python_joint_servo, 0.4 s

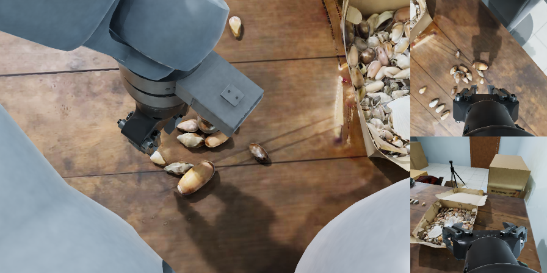R joints -117 70 70 135 24 -29 -31, 298 -340 166, 77 20 -60, 27 -96 2, 103. L joints 126 56 -60 -125 -23 27 33, 282 168 69, 0 0 -100, -73 69 0, 29. Camera 13 200 850, 32 -10 -94, -9 -99 7
right.servo_j([-2.048, 1.222, 1.224, 2.350, 0.427, -0.514, -0.535])
right.gripper.move(0.103)
left.servo_j([2.193, 0.971, -1.039, -2.186, -0.402, 0.471, 0.574])
left.gripper.move(0.029)

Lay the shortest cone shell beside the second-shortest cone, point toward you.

left.servo_j([2.239, 0.981, -1.030, -2.167, -0.388, 0.480, 0.538])
left.gripper.move(0.023)
